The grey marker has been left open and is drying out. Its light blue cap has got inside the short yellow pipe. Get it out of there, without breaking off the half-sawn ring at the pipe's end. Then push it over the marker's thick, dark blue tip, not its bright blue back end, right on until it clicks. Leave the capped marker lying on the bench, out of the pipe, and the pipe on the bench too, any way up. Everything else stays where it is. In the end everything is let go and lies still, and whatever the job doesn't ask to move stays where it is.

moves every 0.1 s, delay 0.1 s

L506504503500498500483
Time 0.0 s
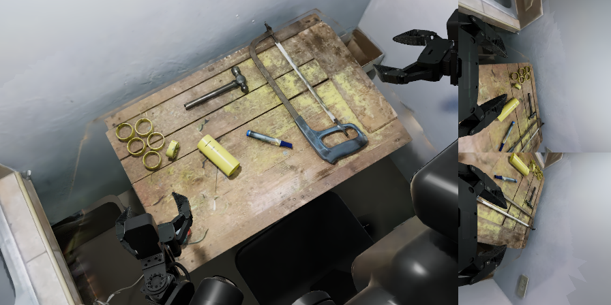C575 R592687367436558550562501578095e652677265 L455688275472559576594502533095e530677180

L511509506500497500483
L527520514499494498486
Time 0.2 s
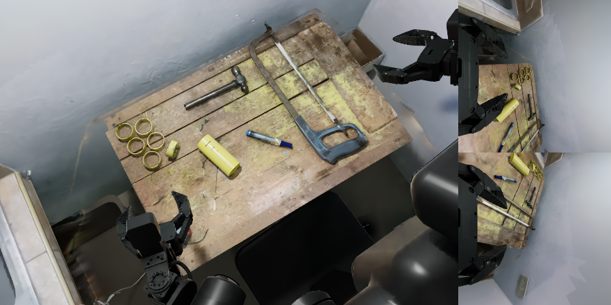C575 R592687367436558550562501578095e652677265 L456689276470558575594503535089e532677180

L537528519499490498493
L550533526500490497500
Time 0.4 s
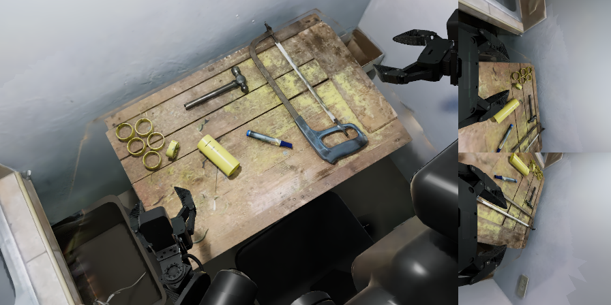C575 R592687367436558550562501578095e652677265 L460693278465559572591504541079e538677182

L553535527500489496500e539491495
L554536526499489496500e523489488
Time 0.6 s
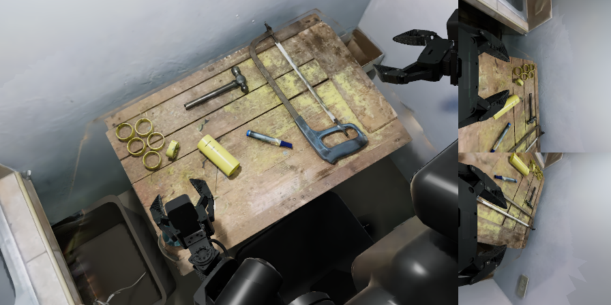C575 R592687367436558550562501578095e652677265 L471701285458560568586502551078e548676182

L553538524498489497500
L555540525498490496500
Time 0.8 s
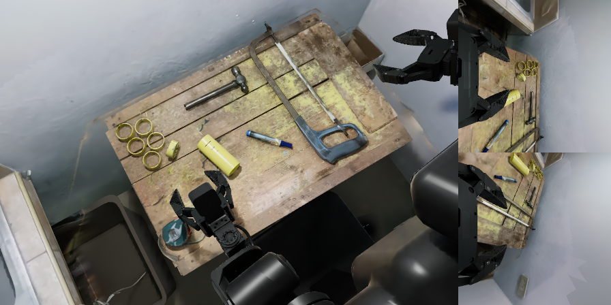C575 R592687367436558550562501578095e652677265 L477706288453560565582502557078e552675181

L555540526499489496500
L549535524499490497500
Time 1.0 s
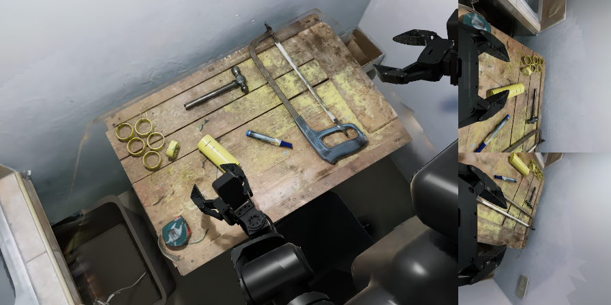C575 R592687367436558550562501578095e652677265 L486713293448562559576502565078e554674181

L546532522499492496500e496506510
L530520517499495498500e493506509
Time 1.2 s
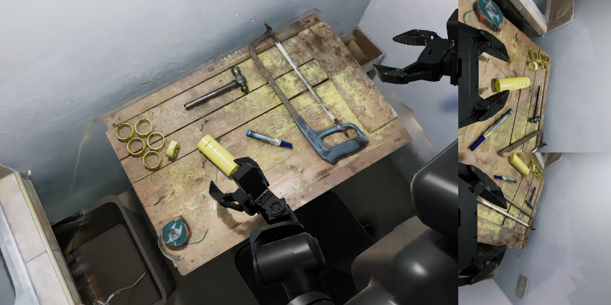C575 R592687367436558550562501578095e652677265 L496720297445563555571500571078e555674182

L519513512499498499500
L508505506
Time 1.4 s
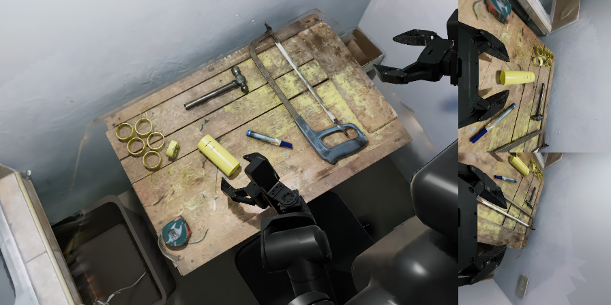C575 R592687367436558550562501578095e652677265 L501724300444564552569500573078e554675184

L503502502e497501500
Le495501499
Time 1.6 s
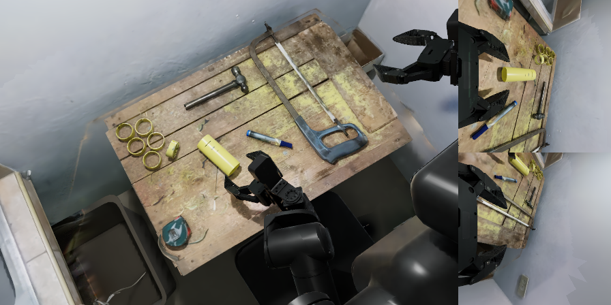C575 R592687367436558550562501578095e652677265 L502725300444565552568500573078e554676185

hold
hold
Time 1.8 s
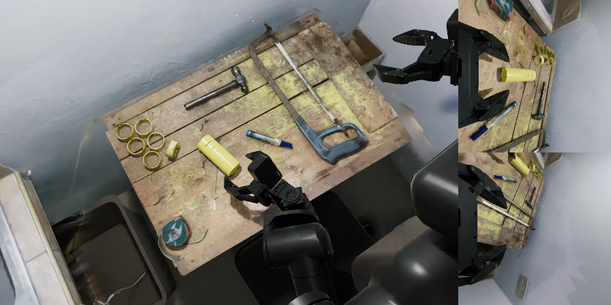C575 R592687367436558550562501578095e652677265 L502725300444565552568500573078e553676185

hold
L488510510
L475520519
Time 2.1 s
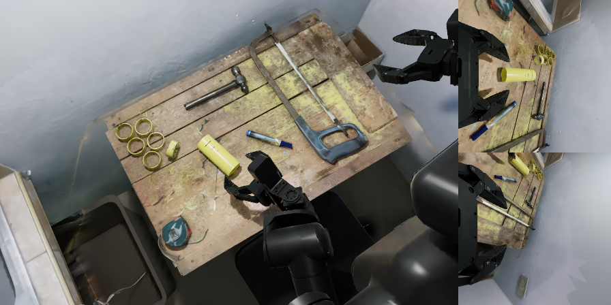C575 R592687367436558550562501578095e652677265 L502726301445565552569500573078e553676186

L467525523
L469526524e466513522
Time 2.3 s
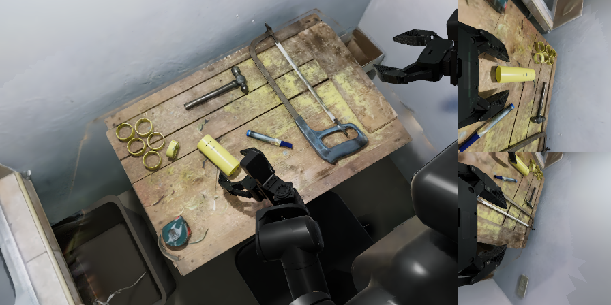C575 R592687367436558550562501578095e652677265 L497730305445565552569500573078e550679190

L482516514500499500462e473508512
L490504504500500502462
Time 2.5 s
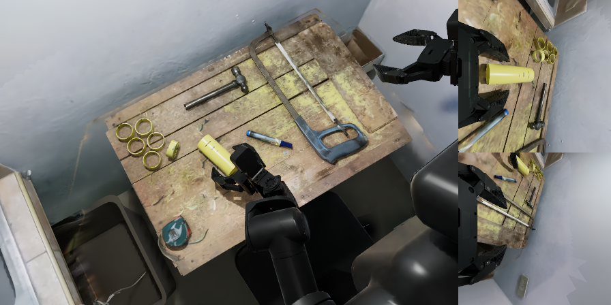C575 R592687367436558550562501578095e652677265 L492735309445565552568499573075e545681193

L499499501501500500468
L500500500500500500486
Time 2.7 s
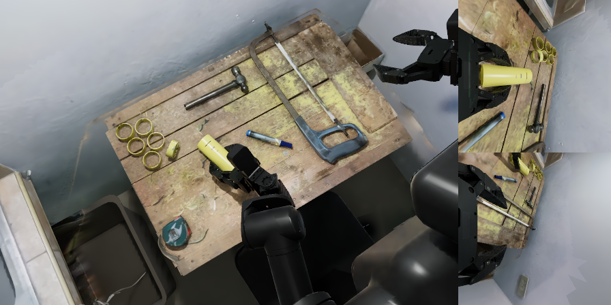C575 R592687367436558550562501578095e652677265 L491735310444564553568499573051e543681194

L500501499500500500489
L500501499500500500489
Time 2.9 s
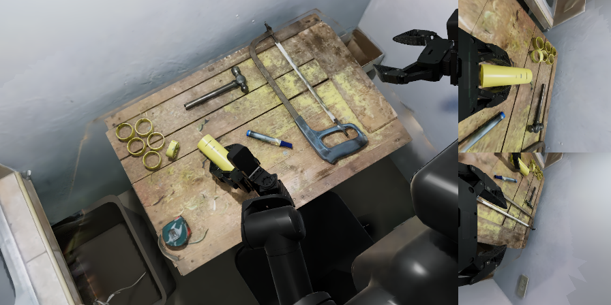C575 R592687367436558550562501578095e652677265 L491735310444564553568499573052e542681194

L500500499500500500489
L501490498492506494490
L502479496486511488490
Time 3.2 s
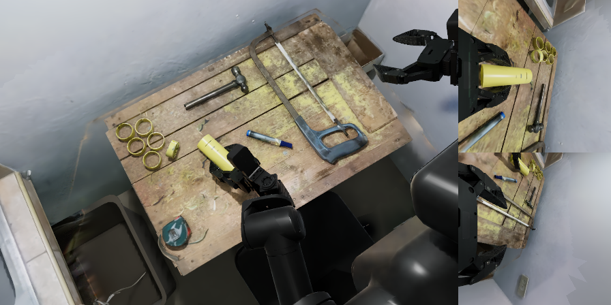C575 R592687367436558550562501578095e652677265 L491736310446567552569500572052e542681195

L498475499485514487490
L493476502486515488490e466505557
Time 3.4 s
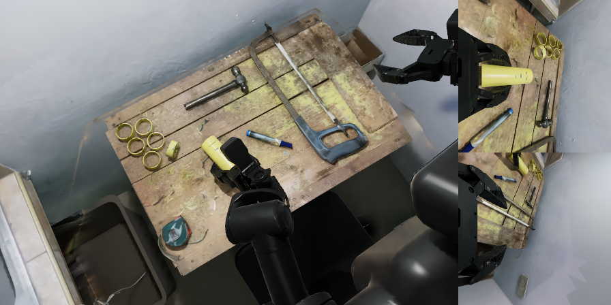C575 R592687367436558550562501578095e652677265 L494732307463580546578501562052e538683204

L490482506485507489490e457500563
L485488506490504494490e455497538
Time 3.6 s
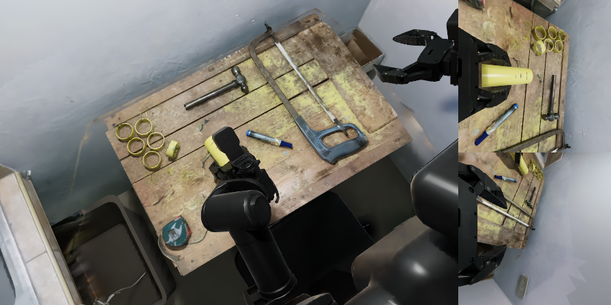C575 R592687367436558550562501578095e652677265 L494729307472587540582500557052e531684213

L490492507487504491490e427487526
L488493507482503490490
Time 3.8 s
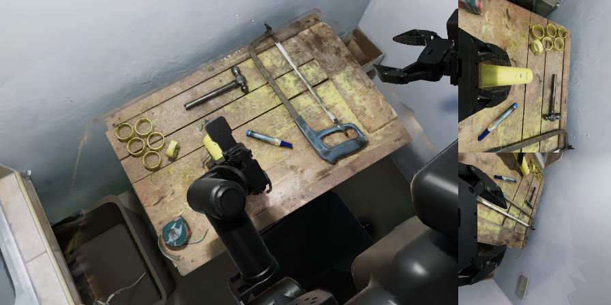C575 R592687367436558550562501578095e652677265 L494728309477590538584498555052e523682217

L489495504476502488490e350424521
L480500493473500491490e386425533
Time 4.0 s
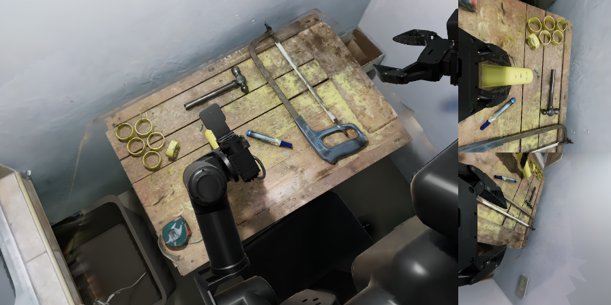C575 R592687367436558550562501578095e652677265 L496725313487593534585494552052e504676219

L471502488474497494490e427433539
L472498496486498500490
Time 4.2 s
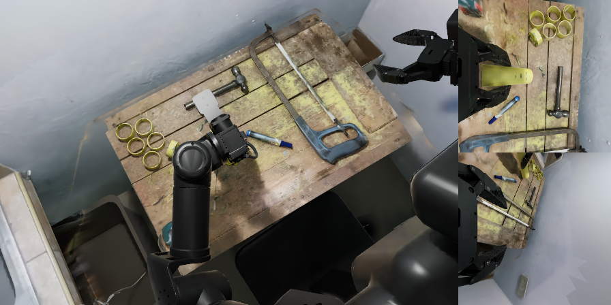C575 R592687367436558550562501578095e652677265 L495726311495599516585496552051e485664225

L489495504497500502490
L501499498
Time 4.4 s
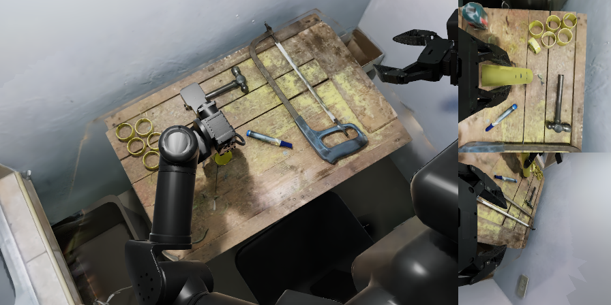C575 R592687367436558550562501578095e652677265 L490725311494599509585500553051e479657229

L505499494
L510499486
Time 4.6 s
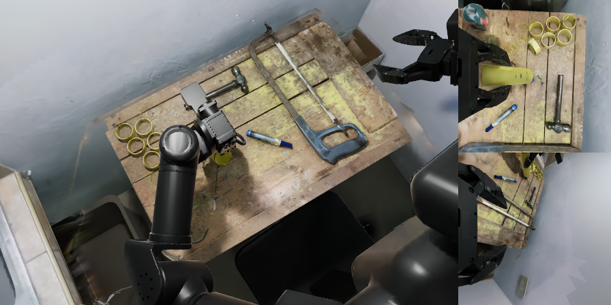C575 R592687367436558550562501578095e652677265 L491725310494599508585501553051e478657228

L513498479e487492479
L515499476e486490478
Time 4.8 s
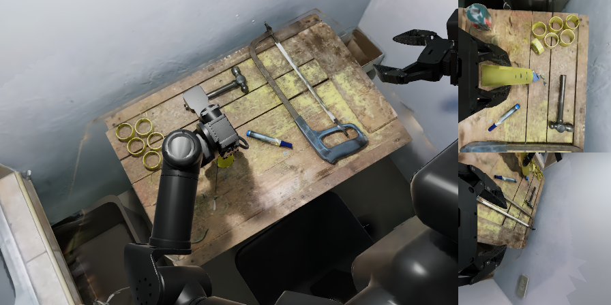C575 R592687367436558550562501578095e652677265 L493725308494599509584500554051e477657226

L513499478
L510499486
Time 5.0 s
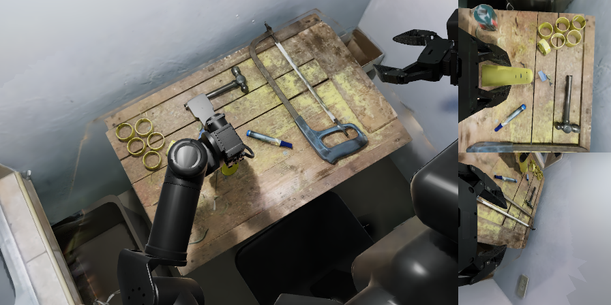C575 R592687367436558550562501578095e652677265 L496724302494599509584501554052e475655221

L507500489
L503500495e492490496
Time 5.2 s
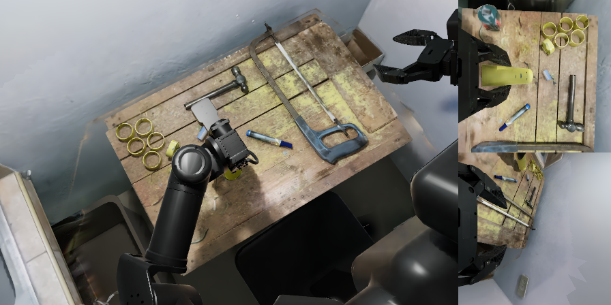C575 R592687367436558550562501578095e652677265 L497725300494599509585501553052e474655219

L501500499e492490499
L499498501
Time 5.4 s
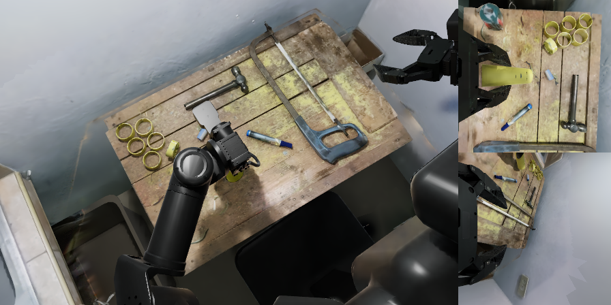C575 R592687367436558550562501578095e652677265 L498725299494600508584500554052e473654219

L500498501
hold
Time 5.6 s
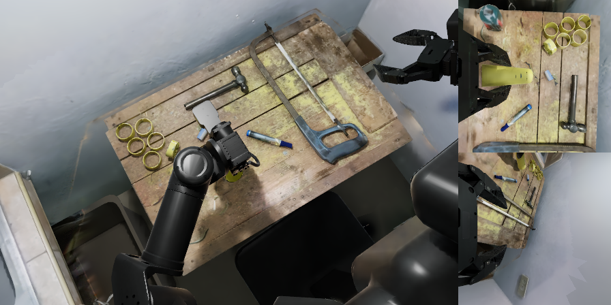C575 R592687367436558550562501578095e652677265 L497725299494599508585501553052e473653219

hold
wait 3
R496502497500496499460 L500501497503502501490
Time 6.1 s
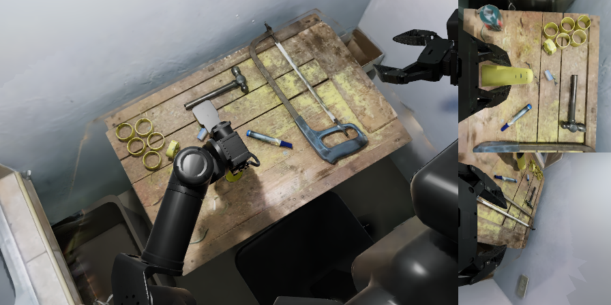C575 R592687367436558550562501578095e652677265 L497724299494599509585500553052e472653219

R493504495500492498460 L499502495506505503490
R485509489499482496460 L498506487512509506490
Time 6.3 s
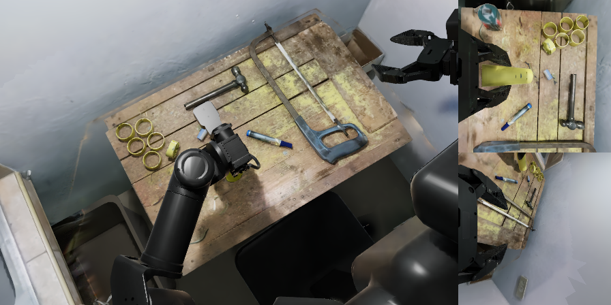C575 R590687366433558547558500582075e655676266 L497725299492599513586500551052e472652215

R480513484499475495472 L498507482518513508490e490484450
R478516483499472493487e536483534 L498510476520515509490e491477440
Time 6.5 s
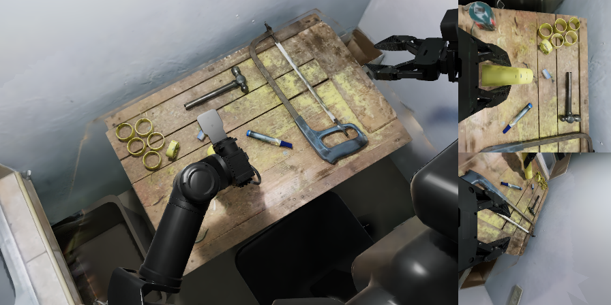C575 R585689363428560534542499591052e660674270 L496726298488595528590499543052e470649206

R477518482499471493494e533481541 L499511475520515509490
R478517482500469492500 L501515474521513507490
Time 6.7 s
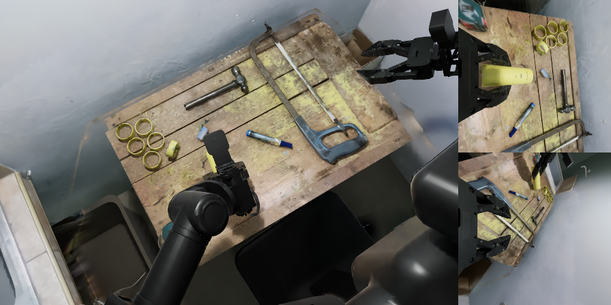C575 R580693358425563518522499597047e666671278 L494727295485588545594500533052e469644194

R478516483500469492500 L502517474521511506490
R477514484501470492500 L503522475520507506490
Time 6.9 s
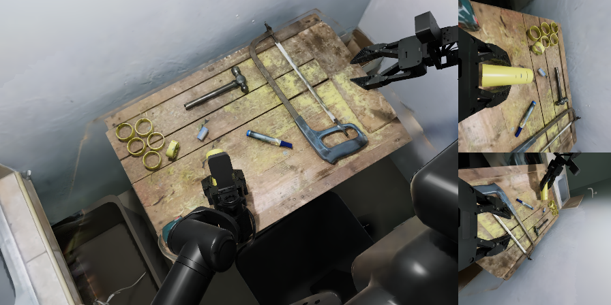C575 R575696354426567501500499600047e669668287 L493728293484577562597500525052e470640185

R477514485502470492500 L505525479520504505490
R477513485503470492500 L505524482510502501490
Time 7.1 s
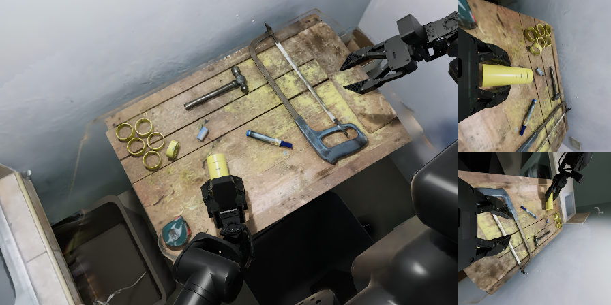C575 R571699350431571486478498598046e670664297 L493731291483564575598501521052e472639179

R478512487504470492500 L504520486
R478511488505470493500 L500505499500500500519
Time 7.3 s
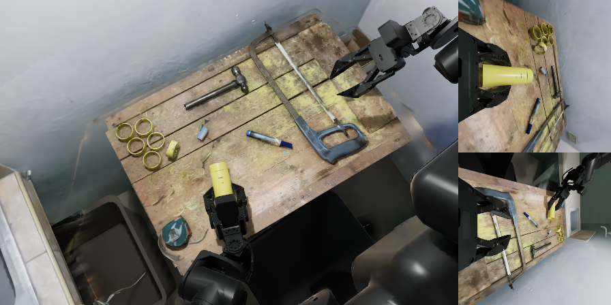C575 R566702346439575473458498591046e667661306 L495735288484564575598499521052e473640178

R478511489506470493500 L500503499500500501519
R478510489507471493500 L500502498500500501516
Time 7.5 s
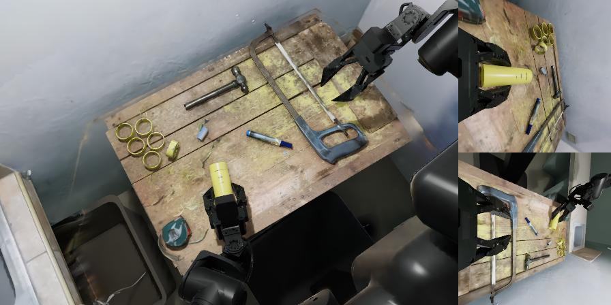C575 R563704343447578466443498582046e664660312 L494735288484564575598500521058e473640178

R478509489507471494500 L500502498499500500507
R477509488507470495500 L499484500
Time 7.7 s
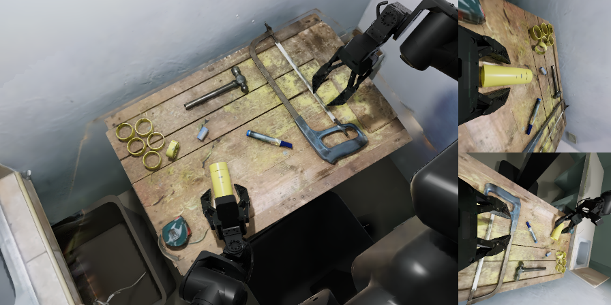C575 R559707340462583459424498564046e656659320 L495735287484564575598500521069e473640178

R476509488508471496500e461489531 L499465502499501500500
R476508489509471497500e462486529 L491461517496510501500
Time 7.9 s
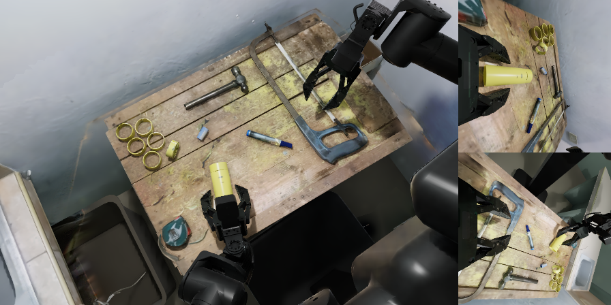C575 R556709337471585456414498551046e650658324 L495732287484565574598499521069e472637178

R479507491510470497500 L485469528492517502500
R479508491510471498500 L472473543491521505477
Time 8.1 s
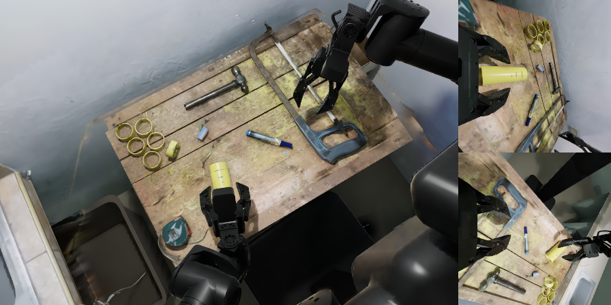C575 R551712335486590458404497527046e641656330 L493725290494571570600500508069e469632179

R477508489510471499500 L470479549490525504477
R479508489510471500500e463484516 L466487553490525504481
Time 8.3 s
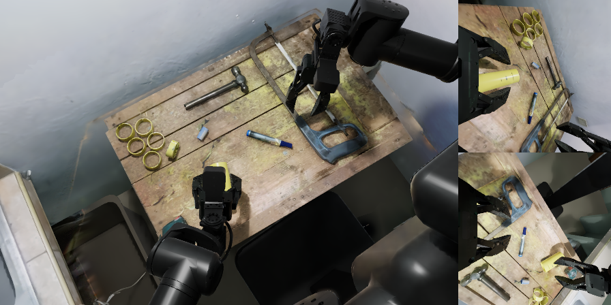C575 R548714333495592462400497506046e633654332 L490723298507577563599501488054e466633186

R479507488510471501500e465480517 L464494554490524505492e497531559
R483506494511471501500 L471501548490522504500e499525562
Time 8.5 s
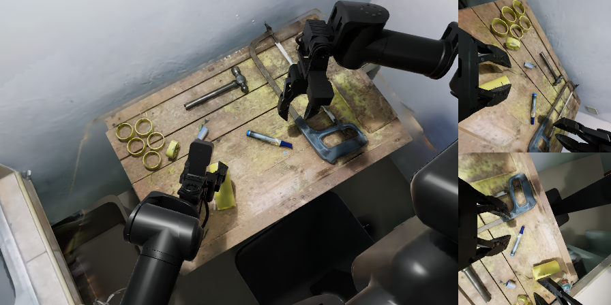C575 R544716330501595468401496485046e626652335 L484723307516583554595502469047e465638196

R482506493511471502500 L476505543491519502500
R483506491510471504500 L483506529493513502500
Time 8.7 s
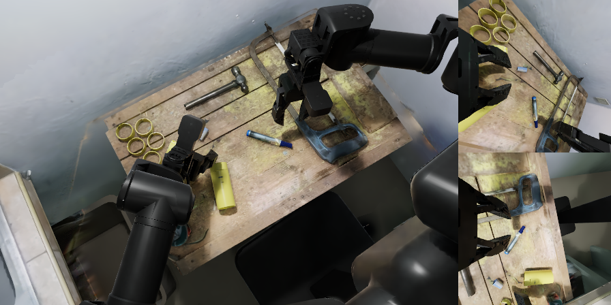C575 R541718328506597476407497464046e620650336 L479724315523586545589500455046e465641208

R484506490509471505500e475483507 L487504520496508502500
R486506492508471506500e478481508 L493502509498504501500
